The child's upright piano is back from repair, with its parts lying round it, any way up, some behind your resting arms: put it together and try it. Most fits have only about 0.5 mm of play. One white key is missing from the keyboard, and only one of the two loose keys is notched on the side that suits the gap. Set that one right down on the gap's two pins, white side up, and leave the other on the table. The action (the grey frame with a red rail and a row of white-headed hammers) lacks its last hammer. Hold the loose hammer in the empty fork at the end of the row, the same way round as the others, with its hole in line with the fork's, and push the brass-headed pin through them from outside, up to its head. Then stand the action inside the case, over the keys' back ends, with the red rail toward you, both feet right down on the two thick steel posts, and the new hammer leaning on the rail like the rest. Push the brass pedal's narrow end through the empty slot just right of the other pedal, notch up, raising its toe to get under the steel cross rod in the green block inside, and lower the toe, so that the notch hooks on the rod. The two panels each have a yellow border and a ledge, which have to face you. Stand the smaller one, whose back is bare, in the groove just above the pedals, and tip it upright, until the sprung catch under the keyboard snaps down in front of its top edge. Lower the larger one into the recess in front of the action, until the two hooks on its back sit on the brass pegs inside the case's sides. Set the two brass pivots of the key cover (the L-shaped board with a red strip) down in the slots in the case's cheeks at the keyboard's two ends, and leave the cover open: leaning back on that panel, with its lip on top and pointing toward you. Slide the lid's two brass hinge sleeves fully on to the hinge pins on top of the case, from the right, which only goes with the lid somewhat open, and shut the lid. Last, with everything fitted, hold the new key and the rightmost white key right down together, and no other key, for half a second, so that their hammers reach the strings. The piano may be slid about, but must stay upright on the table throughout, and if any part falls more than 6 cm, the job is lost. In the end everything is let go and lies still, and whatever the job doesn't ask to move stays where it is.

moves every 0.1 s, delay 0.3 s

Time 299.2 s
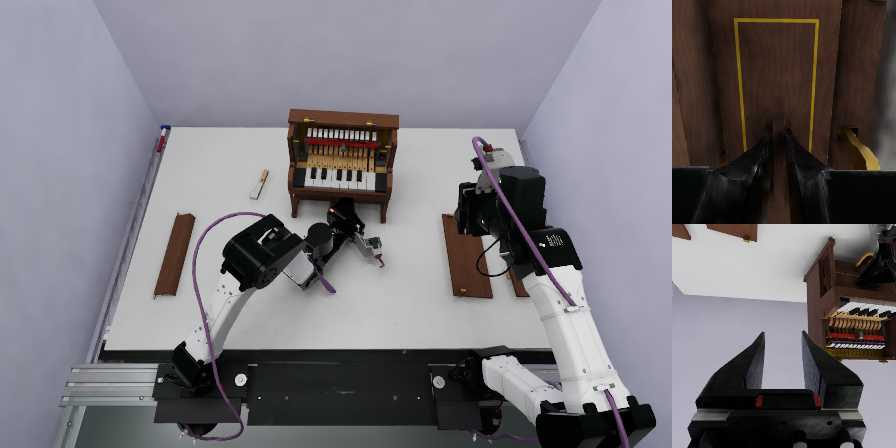C559 R571673363485558580402500482036 L518720404560498580499600503008

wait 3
L499501500
L498501500
L498501501501499500493
L497501501
L497501501
L496501501
L496501501
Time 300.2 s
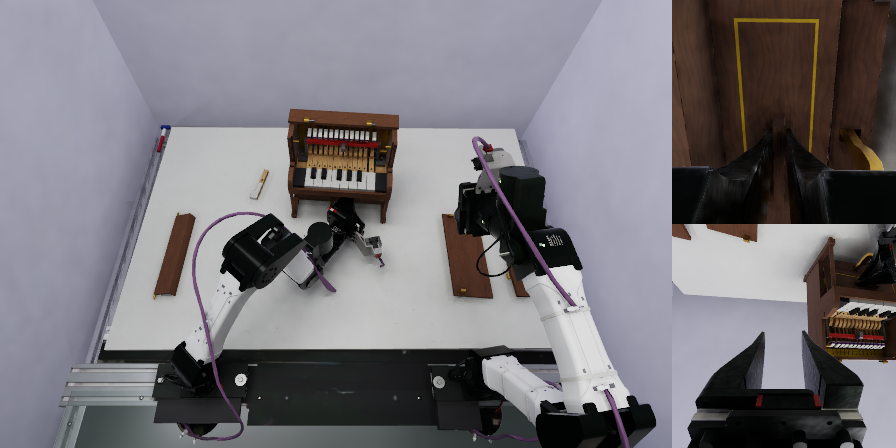C559 R571673363485558580402500482036 L518719404560498580499600504008

L496502501
L496502501
L496501502501498499493
L498501501
L500502500
L501502500
L501502500
L501502501500498500493
L501502501
L501502501
